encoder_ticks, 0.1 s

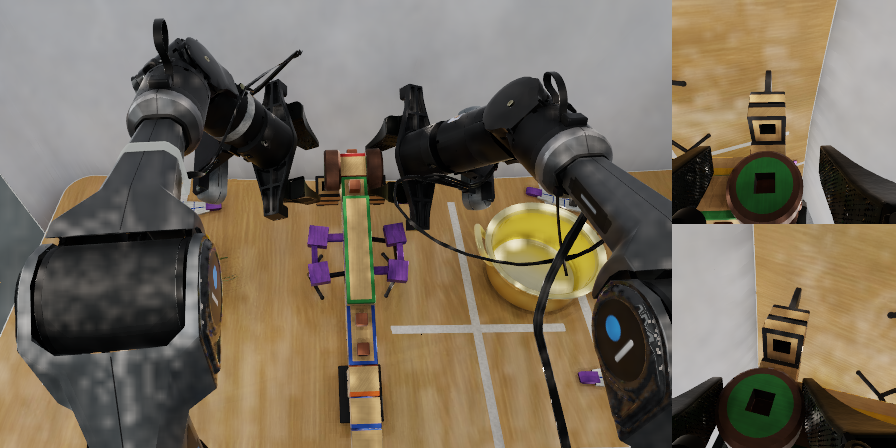R joints 3 97 -70 43 46 59, 402 -9 177, 42 53 -73, -85 -4 -52, 51. L joints 4 96 -81 -36 64 -68, 398 81 180, 30 -48 -83, 95 4 32, 70. Camera -51 43 661, 60 0 -80, 0 -100 0
2082,3149,1248,2542,2572,2716,51,2099,3140,1122,1643,2777,1276,70

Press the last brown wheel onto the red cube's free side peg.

2082,3161,1240,2542,2578,2724,38,2152,3120,1141,1619,2801,1339,70
